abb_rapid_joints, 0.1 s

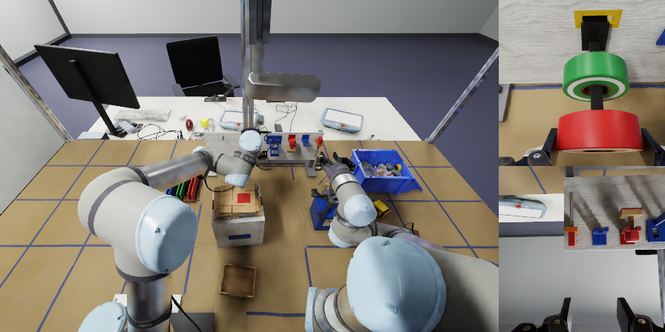R joints 75 -96 145 -215 -76 177, 526 -310 348, 97 -2 -25, 3 100 0, 46. L joints -115 -116 -94 -27 104 -21, 652 -14 210, 58 0 -81, 0 -100 1, 73. Camera -70 -12 926, 68 1 -73, 0 -100 0
T_ROB_R: MoveAbsJ [74.9,-96.1,145.0,-215.2,-76.2,177.4], vmax, fine, tool0;
T_ROB_R: g_MoveTo 46.3;
T_ROB_L: MoveAbsJ [-115.4,-116.4,-93.7,-27.2,104.0,-21.3], vmax, fine, tool0;
T_ROB_L: g_MoveTo 72.6;

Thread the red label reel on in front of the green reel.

T_ROB_R: g_MoveTo 46.5;
T_ROB_L: MoveAbsJ [-114.6,-118.6,-90.6,-27.9,103.5,-20.5], vmax, fine, tool0;
T_ROB_L: g_MoveTo 32.9;
